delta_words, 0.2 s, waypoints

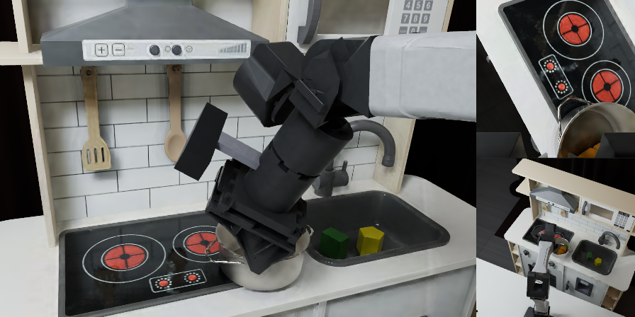R 41 296 411, -43 87 25, 14 -21 97, 22. Camera 417, 2 39 92, 100 -5 0

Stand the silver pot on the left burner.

R left 1 down 11 away 3 tipnear 1 ccw 1 tipright 1 close 1
